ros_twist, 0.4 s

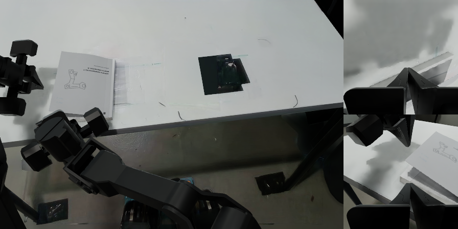R 345 314 33, 71 59 -38, 65 -75 7, 0. L 453 403 41, 38 -26 -89, 92 1 39, 0. Camera -13 18 622, 58 4 -81, 9 -100 2

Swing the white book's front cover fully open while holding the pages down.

right_twist: {linear: {x: 0.030, y: 0.011, z: -0.008}, angular: {x: 0.01, y: 0.00, z: -0.02}}
right_gripper: {position: 0.000}
left_twist: {linear: {x: -0.001, y: -0.005, z: -0.003}, angular: {x: -0.02, y: 0.02, z: 0.00}}
left_gripper: {position: 0.000}
